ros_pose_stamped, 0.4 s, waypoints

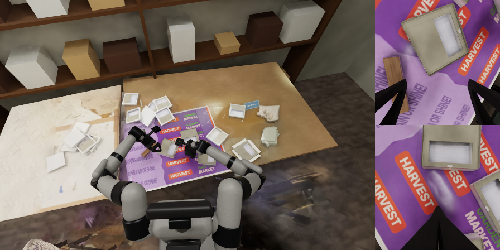R 440 -7 75, 14 44 -89, 96 -29 1, 0. L 478 185 91, 0 -43 -90, -68 -66 32, 89. Camera -104 -33 1212, 55 1 -83, -2 -100 -3
right_pose: {position: {x: 0.4400, y: -0.0069, z: 0.0755}, orientation: {x: -0.781, y: -0.578, z: -0.193, w: 0.137}}
right_gripper: {position: 0.0000}
left_pose: {position: {x: 0.4781, y: 0.1849, z: 0.0908}, orientation: {x: 0.909, y: -0.354, z: 0.079, w: 0.207}}
left_gripper: {position: 0.0893}

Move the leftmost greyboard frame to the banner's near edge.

right_pose: {position: {x: 0.4574, y: 0.0190, z: 0.0645}, orientation: {x: -0.785, y: -0.558, z: -0.221, w: 0.155}}
left_pose: {position: {x: 0.4933, y: 0.1760, z: 0.0790}, orientation: {x: 0.919, y: -0.304, z: 0.082, w: 0.238}}
left_gripper: {position: 0.0891}
